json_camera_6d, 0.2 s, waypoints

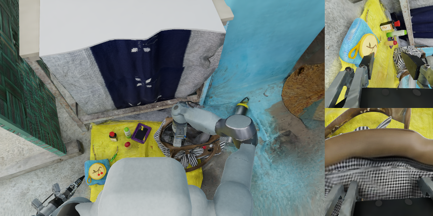R 82 220 1429, -4 66 75, -100 -8 1, 53. L -418 372 1288, 47 -50 73, 42 -60 -68, 52. Camera 1483, 1 -42 -91
{"right": {"position": [0.082, 0.220, 1.429], "rotation": [-0.067, 0.751, -0.657, -0.997, -0.078, 0.013], "gripper": 0.053}, "left": {"position": [-0.418, 0.372, 1.288], "rotation": [-0.775, -0.628, 0.073, 0.420, -0.598, -0.683], "gripper": 0.052}}

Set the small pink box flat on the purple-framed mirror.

{"right": {"position": [0.084, 0.219, 1.431], "rotation": [-0.070, 0.753, -0.654, -0.997, -0.076, 0.019], "gripper": 0.040}, "left": {"position": [-0.407, 0.363, 1.265], "rotation": [-0.741, -0.670, 0.049, 0.474, -0.573, -0.668], "gripper": 0.056}}
